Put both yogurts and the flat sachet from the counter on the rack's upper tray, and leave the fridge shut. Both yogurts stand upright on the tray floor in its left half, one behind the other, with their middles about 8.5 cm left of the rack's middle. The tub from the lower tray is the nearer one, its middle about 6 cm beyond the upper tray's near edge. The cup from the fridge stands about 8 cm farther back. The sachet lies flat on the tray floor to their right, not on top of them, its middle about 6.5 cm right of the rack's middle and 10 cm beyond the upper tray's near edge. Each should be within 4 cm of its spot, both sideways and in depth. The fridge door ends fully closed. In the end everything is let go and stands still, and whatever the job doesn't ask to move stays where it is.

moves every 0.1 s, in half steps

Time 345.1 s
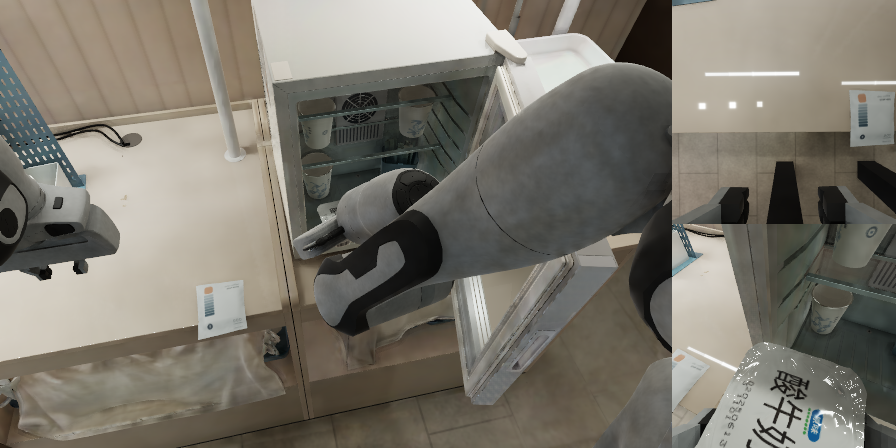C551 R500652373466580550580497560057e562542286 L394648343500600500598500521039e417541240

R501354464506468511500
R507350475506472513500
R504334480507474516500
R505316487506474520500
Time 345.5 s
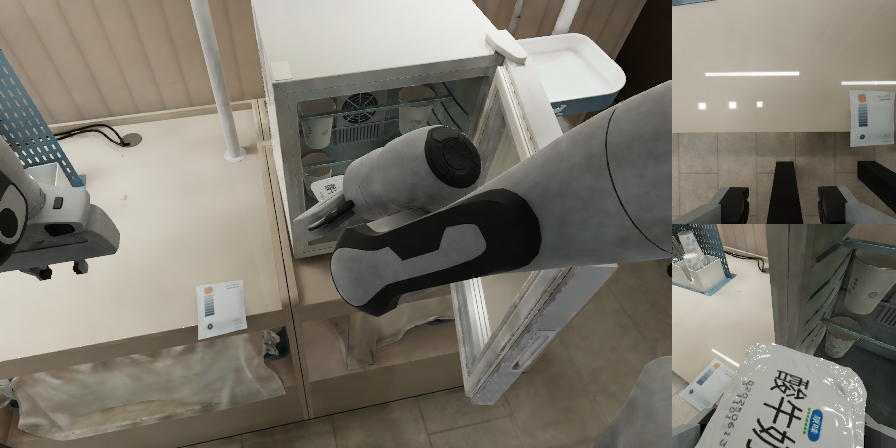C551 R498633369456577546573501569057e579538277 L394648343500600500598500521039e417541240

R508354491507480516500
R511350498507480516500
R517346507509480516500
R521330516509478518500
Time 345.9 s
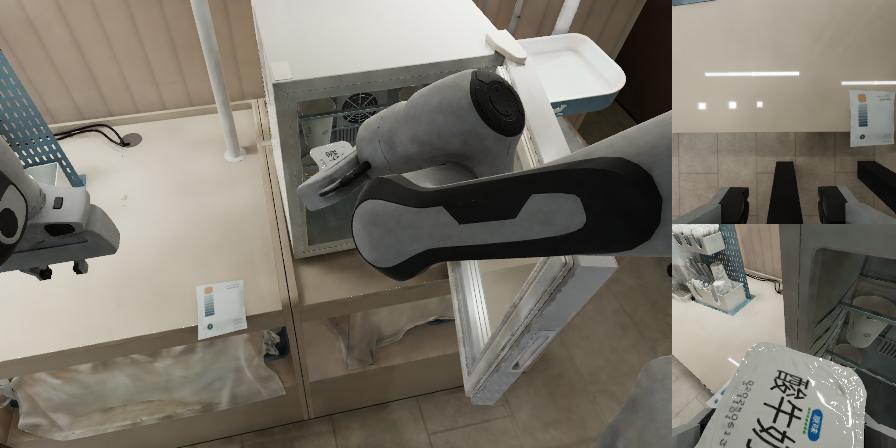C551 R499614369447573543567505574057e594538270 L394648343500600500598500521039e417541240

R519362516507482516500
R540360526510480514500
R555360533510478514500
R580362552510478514500
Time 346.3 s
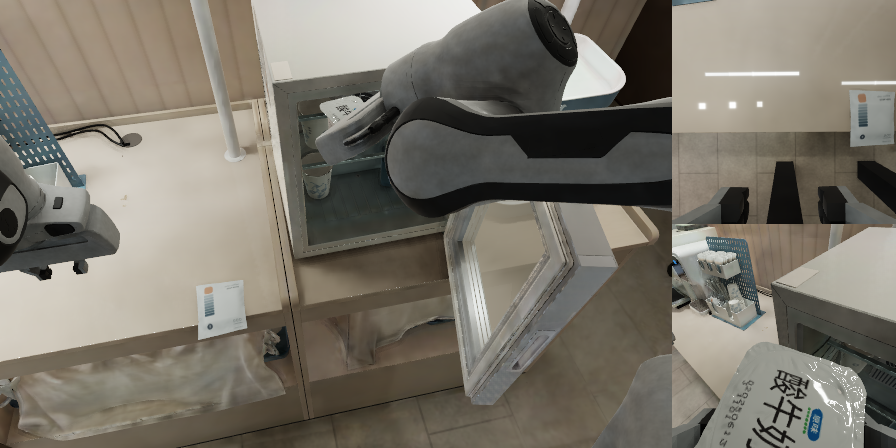C551 R504597373440569540561507579057e605540267 L394648343500600500598500521039e417541240

R598360564511476514500
R578394548510482512500
R569416542510484510500e550520495
R562434536509484506500
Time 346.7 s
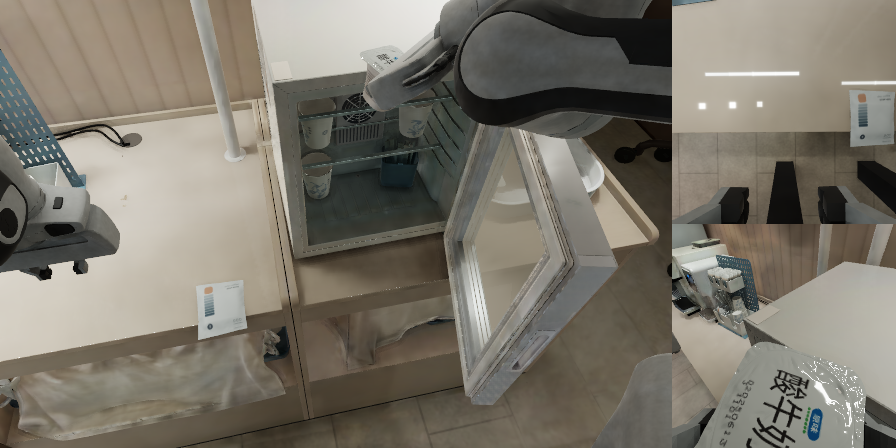C551 R516586381435566538555507583057e613543266 L394648343500600500598500521039e417541240

R565438543509484506500
R556442537509486508500
R561438542509486508500
R565436541508486510500
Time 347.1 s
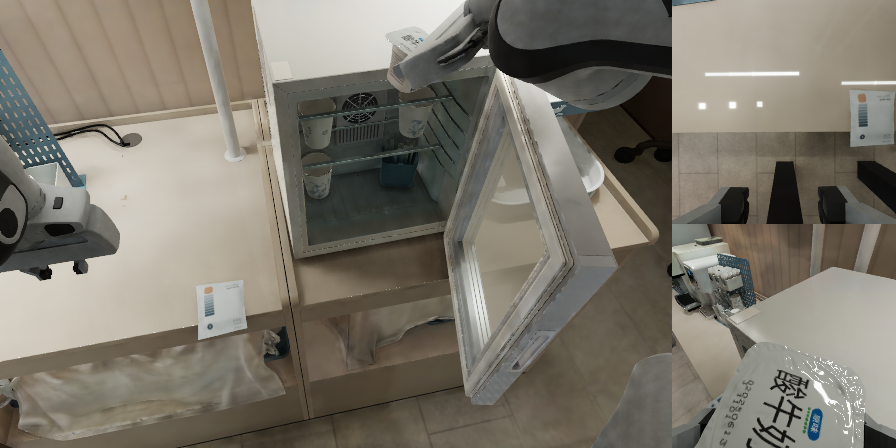C551 R525582388435567536552505585057e615544268 L394648343500600500598500521039e417541240

R573434547510486510500
R564438539510486510500
R566438539510486510500
R568438540508486510500
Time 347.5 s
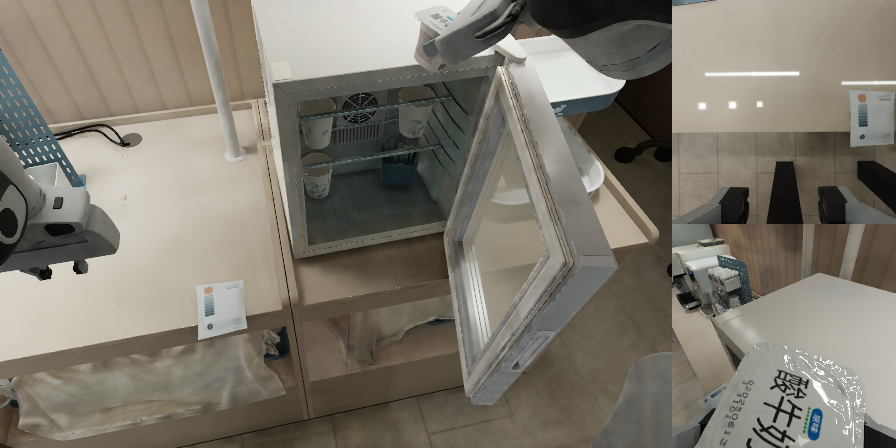C551 R533579394434566535550503587057e617545269 L394648343500600500598500521039e417541240

R573436545510484510500
R562440538510486510500
R565440541510486510500
R567440543510486510500
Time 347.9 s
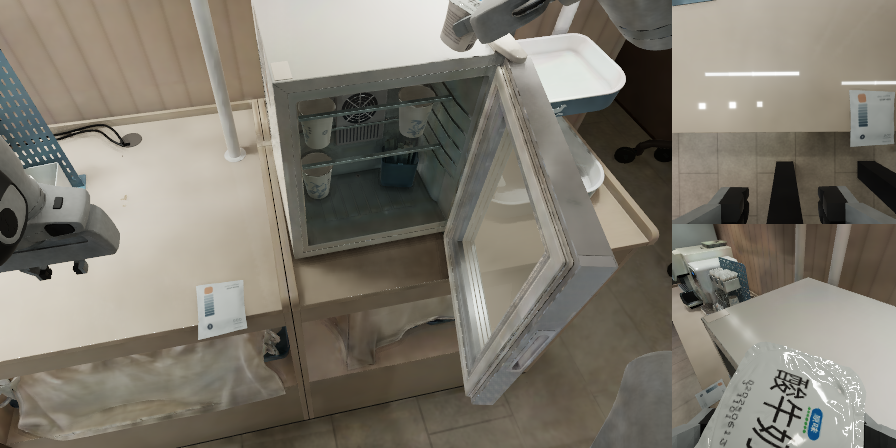C551 R544575401432566534546502589057e619546272 L394648343500600500598500521039e417541240

R574438549510484510500
R563442543510486510500
R565442545510486510500
R566440547510486510500
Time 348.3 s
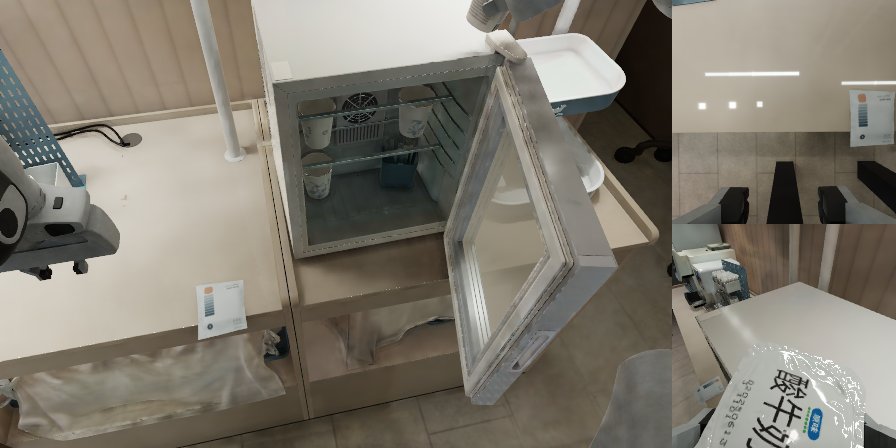C551 R554572408431565532543502590057e620547276 L394648343500600500598500521039e417541240

R573440553511486508500
R564444547511488508500
R565450551511490508500
R567456556509490506500
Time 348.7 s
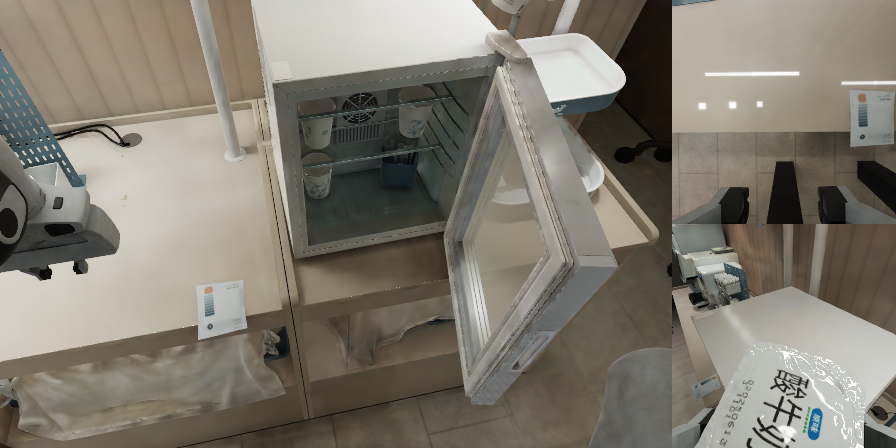C551 R563568414429563530540501592057e622549282 L394648343500600500598500521039e417541240

R573458563509492506500
R563462555509492504500
R564470559510496502500
R564480561510498502500
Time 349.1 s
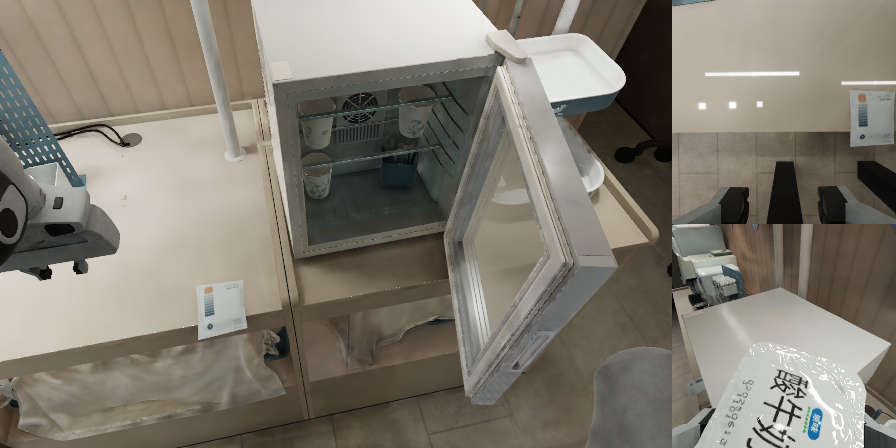C551 R572567422428563530539501592057e622551289 L394648343500600500598500521039e417541240

R570490569508500500500
R560492556508500500500
R558504558506504499500
R554514559506506499500
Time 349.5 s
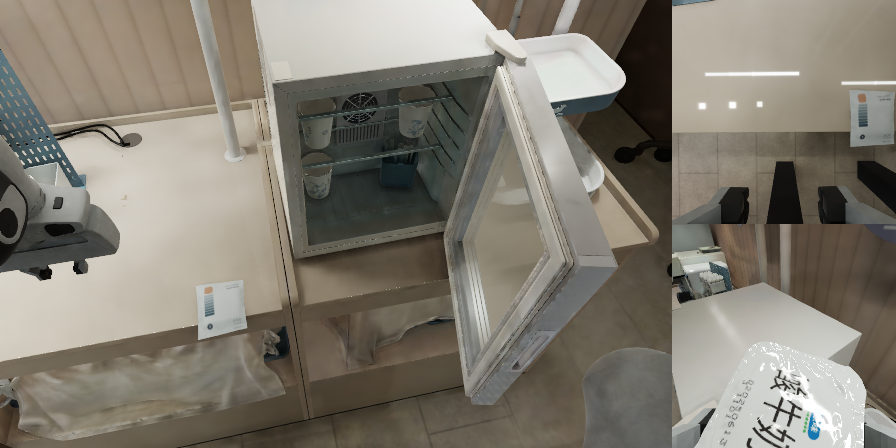C551 R579570431430564533543500590057e622553295 L394648343500600500598500521039e417541240

R556526568504508499500
R548520558504508499500
R541530561504512501500
R537538562502514502500
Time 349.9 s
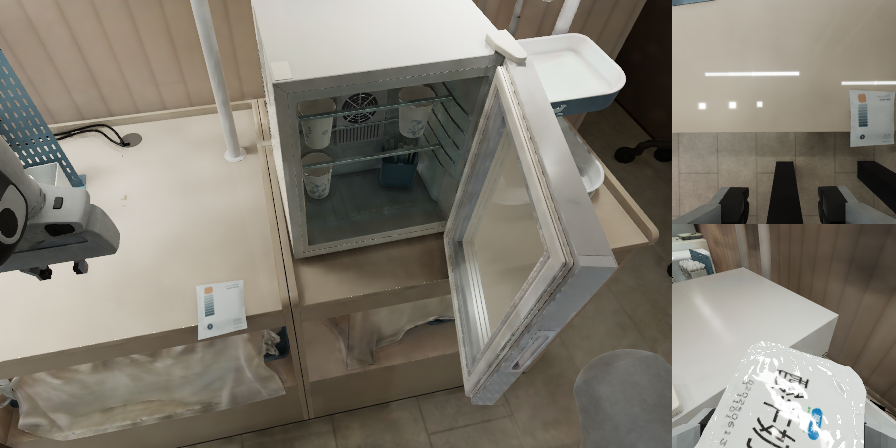C551 R585576438435567536548499588057e620555300 L394648343500600500598500521039e417541240

R536550568502518502500
R531542559501514504500
R529548561501514506500
R531552563501516506500
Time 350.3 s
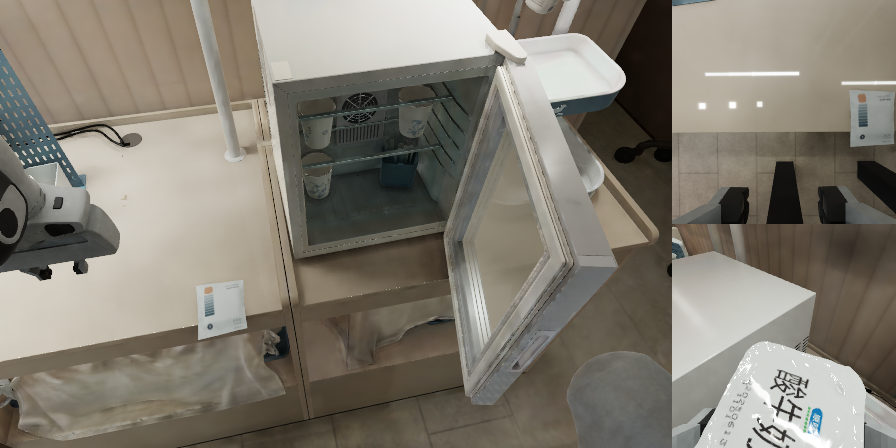C551 R588585446441570540556499583057e620557305 L394648343500600500598500521039e417541240

R531562569501520504500
R527552560501516504500
R525554562501516504500
R528558565499518504500
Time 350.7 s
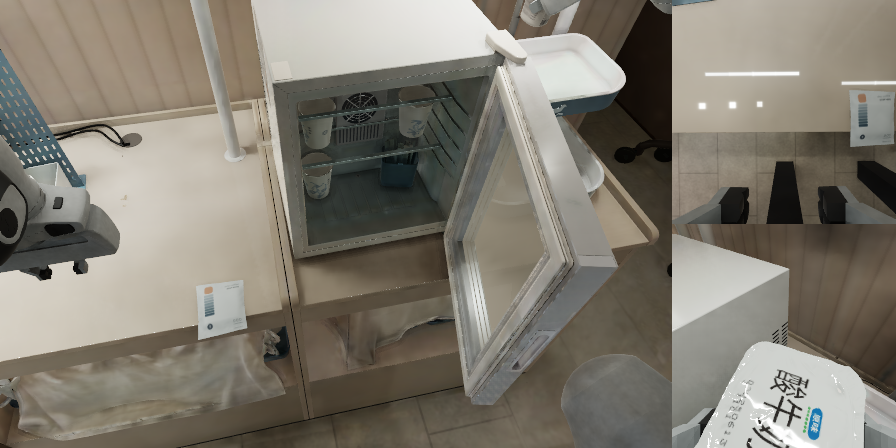C551 R590594453447572545564500577057e619560310 L394648343500600500598500521039e417541240

R531564569499520504500
R529556561501516504500
R527560562501516504500
R530564567500518502500
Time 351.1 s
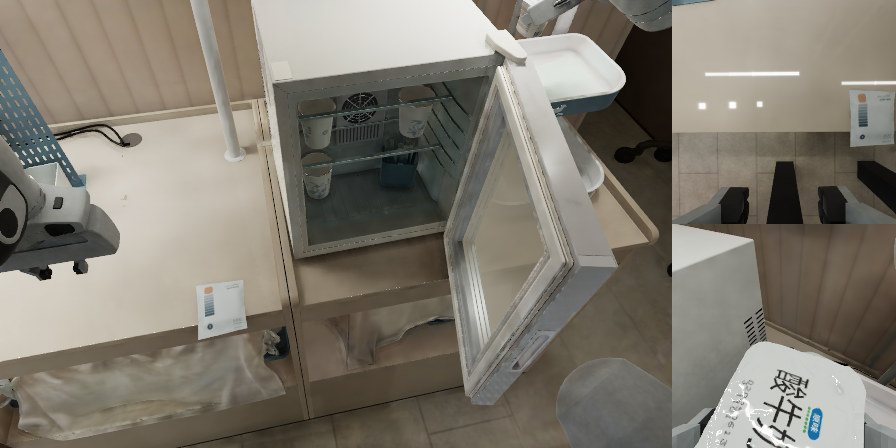C551 R592604459453574548571500570057e618564316 L394648343500600500598500521039e417541240

R533572572498522502500
R526560564500518502500
R524564564500518502500
R526570566500518502500
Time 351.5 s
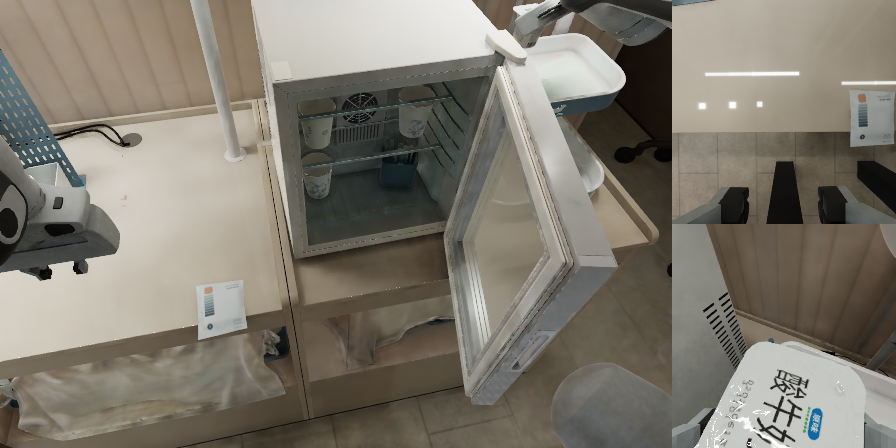C551 R595613466460576551578500562057e616569322 L394648343500600500598500521039e417541240

R531578569500520502500e497572560
R527568562500516502500
R519576559502512502500
R514582556502510502500
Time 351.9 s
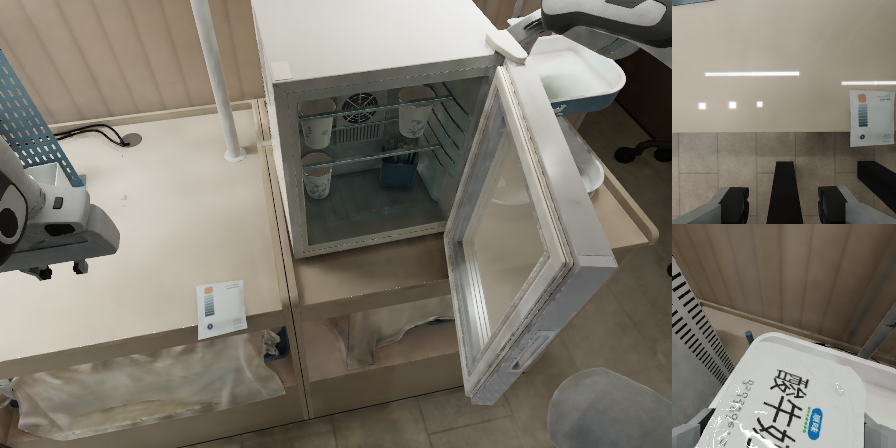C551 R596623473465578553583500556057e615575328 L394648343500600500598500521039e417541240

R511580551502508502500
R505582546502506502500
R502578541503504505500
R501570537
